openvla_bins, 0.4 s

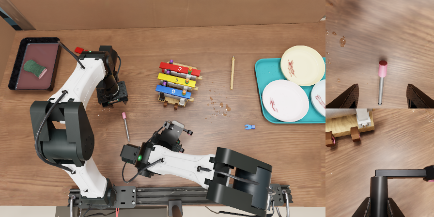R 35 95 738, 34 -36 87, 88 45 -16, 17. L -171 -18 770, 7 47 88, 96 -27 7, 47. Camera 795, -3 -32 -95

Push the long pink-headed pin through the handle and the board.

128 128 128 128 128 128 0 128 128 129 127 127 128 127
